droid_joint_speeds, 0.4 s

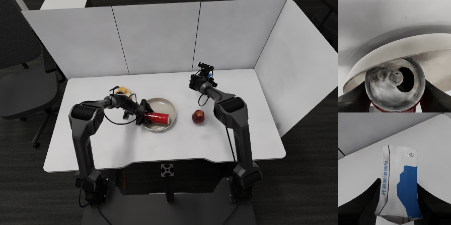R joints 25 128 -96 -60 46 90, 545 -226 106, 64 -39 -67, -50 -86 2, 36. L joints -15 119 -69 -52 46 -53, 358 90 32, 0 -60 -80, 97 -18 14, 57. Camera -185 -24 953, 53 1 -85, -2 -100 -3

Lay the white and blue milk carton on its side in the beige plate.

[0.00, 0.00, 0.01, 0.00, 0.00, 0.01, 0.70, 0.00, 0.00, 0.00, 0.00, 0.00, 0.00, 0.48]
